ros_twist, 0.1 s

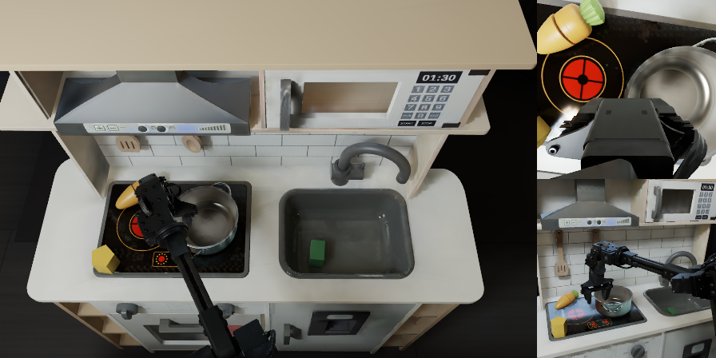R 370 156 61, 17 1 -98, 8 -100 0, 42. Camera 0 1 842, 49 -2 -87, -6 -100 -1

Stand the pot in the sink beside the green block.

twist: {linear: {x: 0.002, y: 0.001, z: -0.063}, angular: {x: 0.00, y: 0.00, z: 0.00}}
gripper: {position: 0.038}
